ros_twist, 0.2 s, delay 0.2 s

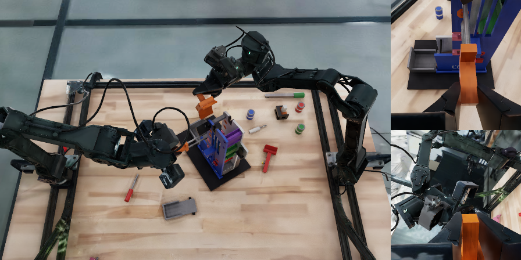R 161 11 295, -53 85 4, 26 20 -95, 13. L 10 71 227, 35 -60 -72, -86 -52 1, 13. Camera -310 11 1041, 43 1 -90, 0 -100 -1

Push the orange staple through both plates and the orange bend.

right_twist: {linear: {x: -0.008, y: -0.013, z: -0.076}, angular: {x: -0.16, y: 0.12, z: 0.09}}
right_gripper: {position: 0.000}
left_twist: {linear: {x: 0.000, y: 0.000, z: 0.000}, angular: {x: 0.00, y: 0.00, z: 0.00}}
left_gripper: {position: 0.000}
